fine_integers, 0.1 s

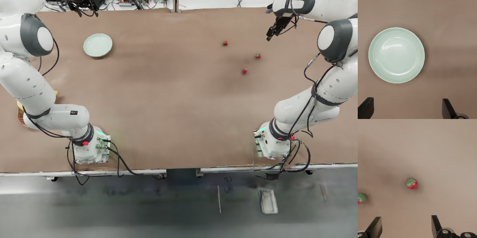R 536 -556 206, -3 1 -100, 55 -84 -3, 64. L 626 497 297, 2 -1 -100, -2 -100 1, 85. Camera -312 24 1131, 35 -1 -94, -3 -100 0
53579,-55590,20606,-29916,-8925,378,6367,62563,49701,29660,31338,-348,356,8480

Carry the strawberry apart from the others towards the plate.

53628,-56349,16040,-29457,-10752,233,6385,63144,48948,26791,31418,-127,452,8480
